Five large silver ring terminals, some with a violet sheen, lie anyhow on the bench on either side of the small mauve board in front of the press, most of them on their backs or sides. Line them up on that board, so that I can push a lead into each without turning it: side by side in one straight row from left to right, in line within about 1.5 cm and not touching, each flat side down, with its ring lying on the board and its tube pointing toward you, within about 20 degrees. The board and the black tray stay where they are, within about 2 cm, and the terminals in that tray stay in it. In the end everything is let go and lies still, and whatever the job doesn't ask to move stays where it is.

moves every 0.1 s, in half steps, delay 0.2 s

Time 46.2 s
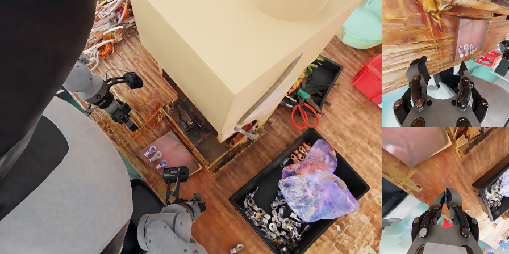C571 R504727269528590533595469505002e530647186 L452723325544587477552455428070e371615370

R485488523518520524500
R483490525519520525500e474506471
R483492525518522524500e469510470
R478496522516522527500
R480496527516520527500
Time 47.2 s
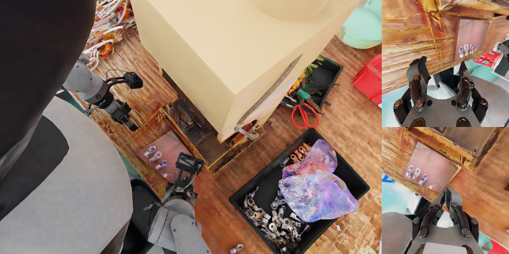C571 R495722283503583556593519467002e522649177 L452723325544587477552455428070e371615370

R479506524512518529500
R479506524511518531500
R479510524512518532500
R476514525512518532500
R481524521508514527500
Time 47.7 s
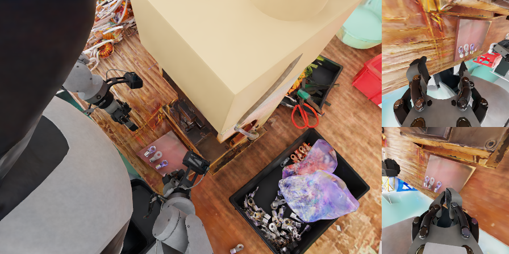C571 R489723290490574566577548457002e514653175 L452723325544587477552455428070e371615370

R486528522508512524500
R493534517505510518500
R499538512502506511500
R500528507
R502518504e485510504
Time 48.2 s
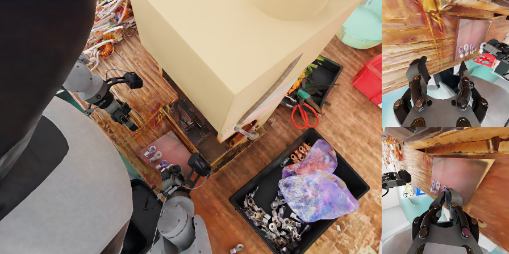C571 R485729295482566573560566455002e508658176 L452723325544587477552455428070e371615370

R502508504
R500508500
R500506500
R499504502
R499500502500500500514
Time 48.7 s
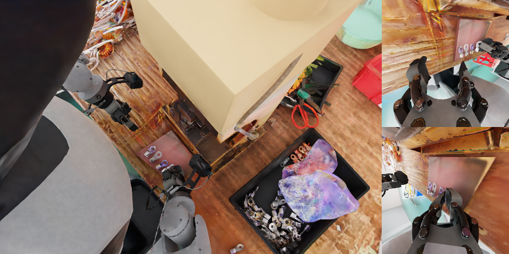C571 R485733295482566573558567454002e506660177 L452723325544587477552455428070e371615370

R500498500500500500506
R504500498
R507500493
R511502488
R512502486
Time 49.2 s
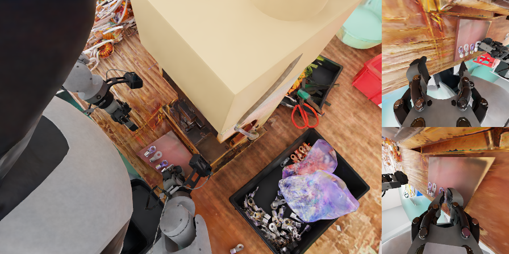C571 R485733295482566573558567454006e506659177 L452723325544587477552455428070e371615370

R514500486
R513498487
R512494486
R511488488
R509478489
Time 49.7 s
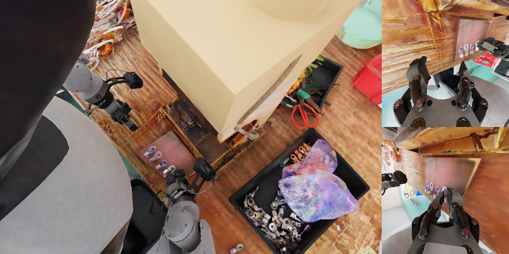C571 R488732292482566573558567454006e507657175 L452723325544587477552455428070e371615370

R507472493
R513470480498496496500
R521470468496494492500
R535476451493488488500
R542482444493484486500
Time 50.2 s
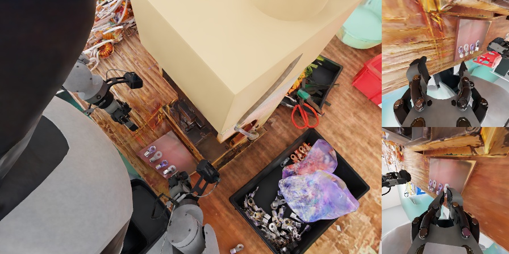C571 R491726288482567572560566454006e511652171 L452723325544587477552455428070e371615370

R542488451491486484500e524452475
R540490450491484484500e522452478
R543492447491482484500
R546496444489482483500
R548496446491482484508
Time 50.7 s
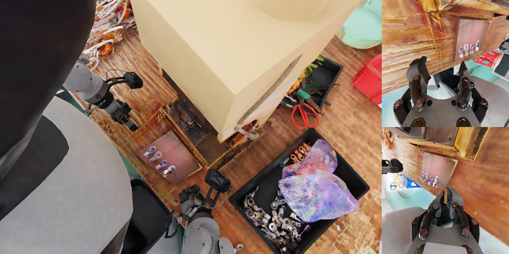C571 R500722276481573565573555460006e518639165 L452723325544587477552455428070e371615370

R551496445491480484508
R549500448491482484505
R549500448491480484505
R551500445489478483500
R552502451490482486500
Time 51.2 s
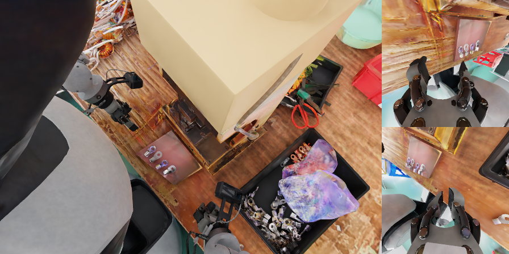C571 R511721263480580556585543470013e525625163 L452723325544587477552455428070e371615370

R551504452490480486500
R554504447490476486500
R548504453492480487500
R551506452490480486508
R550508449489476488508
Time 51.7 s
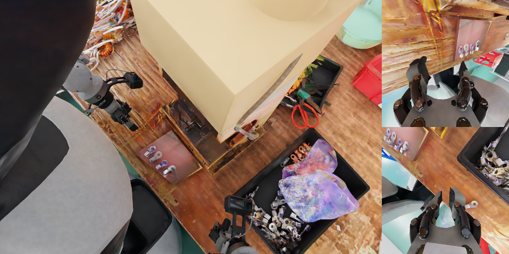C571 R522721250479587545594531485017e529614163 L452723325544587477552455428070e371615370

R549508456492482490505
R543510461494484491505
R538512465494482491500
R534510470493486493500
R527508477494490494500
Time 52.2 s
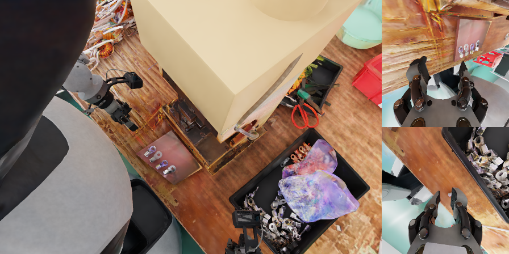C571 R532724239479591535598522501027e531609164 L452723325544587477552455428070e371615370

R518504488498494496500
R513508492499494497500
R513512494499494497500
R511512495498496499500
R508510498498496499500
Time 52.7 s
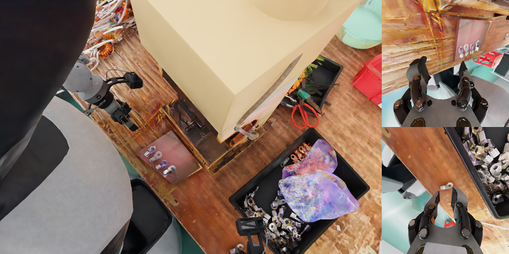C571 R536726234480593530598518509028e531610164 L452723325544587477552455428070e371615370

R508510498
R508508498501496498500
R507508497
R507508497498498499500
R504506501503476492506
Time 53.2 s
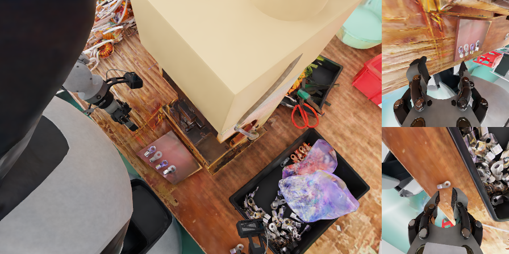C571 R538728233480594528598518512028e530612164 L452723325544587477552455428070e371615370

R503502502510454485506
R502498504516434479500
R500500500517418475500
R498500499518414473500
R499500502518414473500
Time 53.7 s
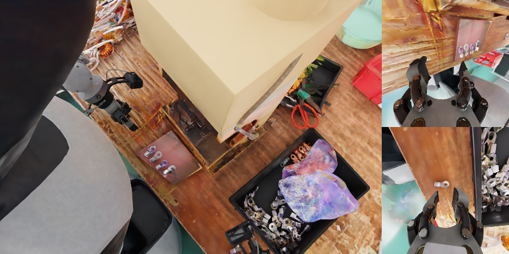C571 R539729233481594527586502551033e530614164 L452723325544587477552455428070e371615370

R498500499517414475500
R498500499517416475500
R500500500518416473500
R498500499518414473500
R498500499514430478500
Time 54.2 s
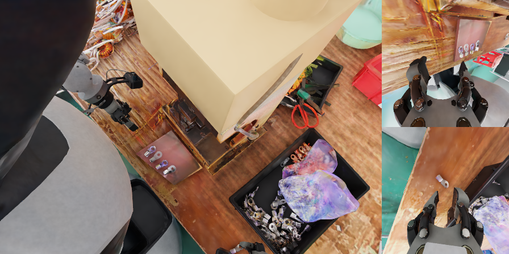C571 R539729233483594528518475595033e530613164 L452723325544587477552455428070e371615370

R499500497511446483500
R501498498506470492500
R501500498501494498500
hold
hold
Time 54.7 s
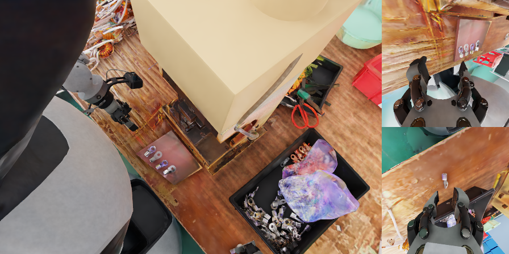C571 R538729233482594529468466588033e530613164 L452723325544587477552455428070e371615370

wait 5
R499510502500498500500
R497518505500496500500
R492524512500496500496
R494524513
R494520513502500501492
